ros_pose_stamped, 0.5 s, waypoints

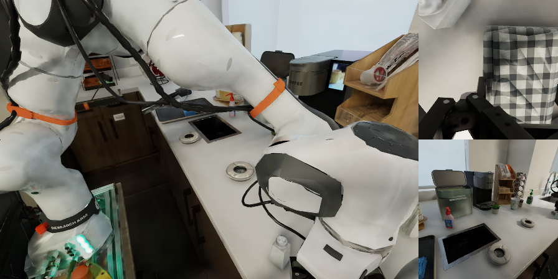R 442 -452 22, -1 1 -100, 84 -55 -2, 66. Camera 202 -547 484, 34 80 -49, 90 -43 -9
pose: {position: {x: 0.4420, y: -0.4524, z: 0.0217}, orientation: {x: -0.879, y: -0.477, z: 0.002, w: 0.009}}
gripper: {position: 0.0664}

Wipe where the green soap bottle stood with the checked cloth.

pose: {position: {x: 0.4533, y: -0.4451, z: 0.0132}, orientation: {x: -0.875, y: -0.483, z: 0.005, w: 0.001}}
gripper: {position: 0.0266}
